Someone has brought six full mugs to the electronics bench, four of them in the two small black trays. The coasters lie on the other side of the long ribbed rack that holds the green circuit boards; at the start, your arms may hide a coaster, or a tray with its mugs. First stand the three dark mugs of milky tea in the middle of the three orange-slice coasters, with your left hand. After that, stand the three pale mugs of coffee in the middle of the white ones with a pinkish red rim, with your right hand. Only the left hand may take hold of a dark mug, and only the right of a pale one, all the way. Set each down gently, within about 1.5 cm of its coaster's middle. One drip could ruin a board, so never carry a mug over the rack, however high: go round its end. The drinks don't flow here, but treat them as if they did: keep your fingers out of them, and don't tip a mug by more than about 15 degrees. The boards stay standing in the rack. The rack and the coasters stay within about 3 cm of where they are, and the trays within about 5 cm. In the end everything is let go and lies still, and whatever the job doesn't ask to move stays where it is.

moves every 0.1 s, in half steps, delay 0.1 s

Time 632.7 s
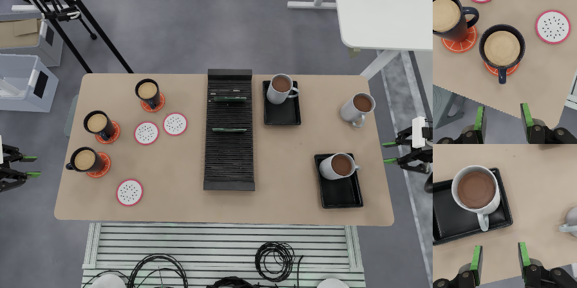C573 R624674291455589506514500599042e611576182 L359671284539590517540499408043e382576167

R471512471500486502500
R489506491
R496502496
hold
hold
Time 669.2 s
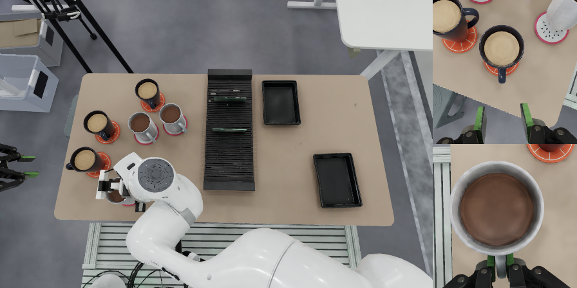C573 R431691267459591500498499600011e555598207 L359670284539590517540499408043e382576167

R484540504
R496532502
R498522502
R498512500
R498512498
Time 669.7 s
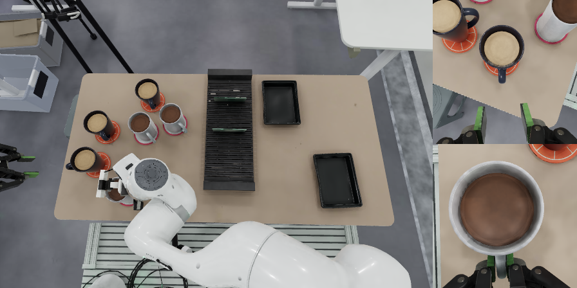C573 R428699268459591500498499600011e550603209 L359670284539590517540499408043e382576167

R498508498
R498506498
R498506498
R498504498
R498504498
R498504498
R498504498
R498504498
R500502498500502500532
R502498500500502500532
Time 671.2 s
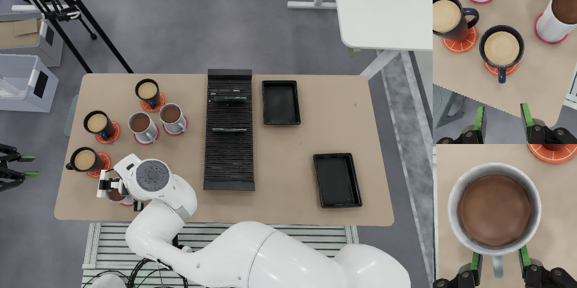C573 R428699268459591500499499600042e550603210 L359670284539590517540499408043e382576167

R504502500
hold
hold
hold
hold
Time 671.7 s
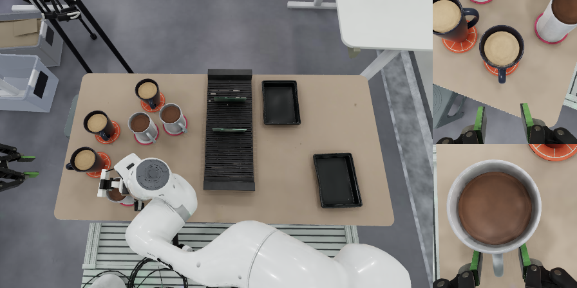C573 R428699268459591500499500600042e551603209 L359670284539590517540499408043e382576167

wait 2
R506488499
R512474501
R532440498
R546416499
R566402497
R574406496
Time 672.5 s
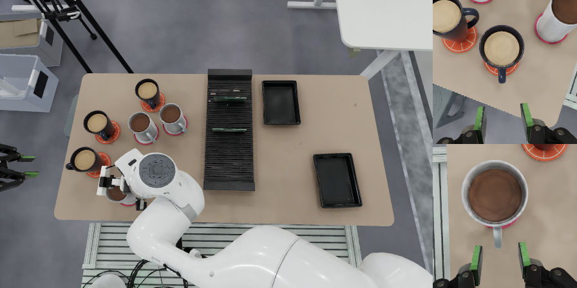C573 R435686268459591500499500600042e558596206 L359670284539590517540499408043e382576167

R584440495
R586468494
R606490492
R620486491
R634482489
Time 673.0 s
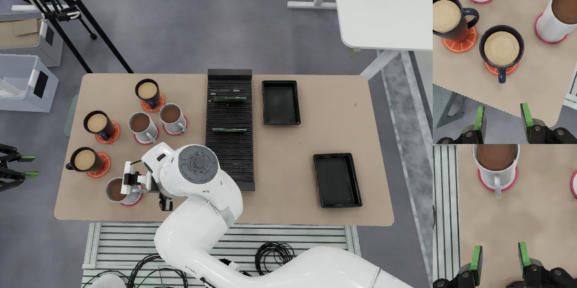C573 R458674267460592499499500600042e574583196 L359670284539590517540499408043e382576167

R630482490
R612488492
R594488492
R556492494
R532498496
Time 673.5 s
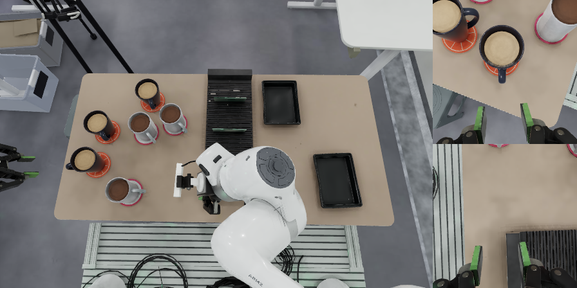C573 R487669265459591500499500600042e591576182 L359670284539590517540499408043e382576167

R510500499
R506500499
R506496499
R504498500
R504500502
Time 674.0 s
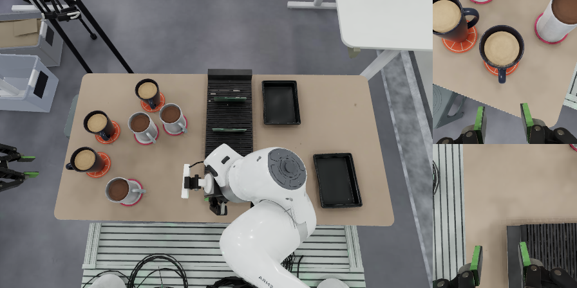C573 R490669265459591500499500600042e593576180 L359670284539590517540499408043e382576167

R504500500
R504500500
R504498500
hold
hold
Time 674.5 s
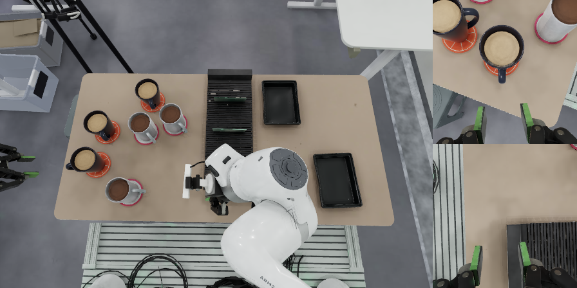C573 R491669265459591500499500600042e593575180 L359670284539590517540499408043e382576167

R504500500
hold
hold
R502498500
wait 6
R502500500
hold
hold
hold
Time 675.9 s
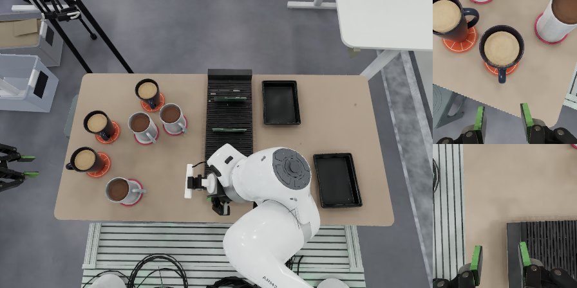C573 R491669265459591500499500600042e594575179 L359670284539590517540499408043e382576167

hold
hold
R502500500
hold
hold
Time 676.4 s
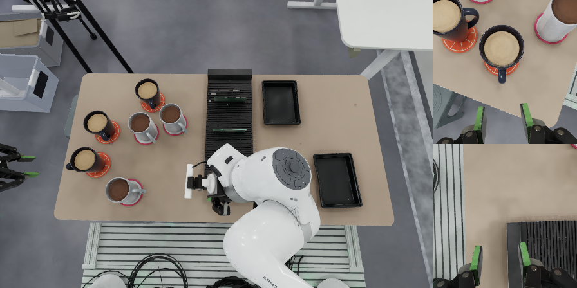C573 R492669265459591500499500600042e594575179 L359670284539590517540499408043e382576167

hold
hold
hold
hold
hold
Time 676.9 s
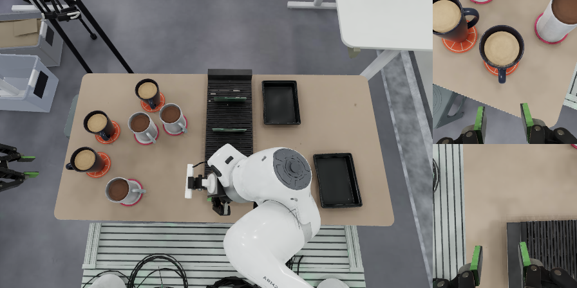C573 R492669265459591500499500600042e594575179 L359670284539590517540499408043e382576167

done
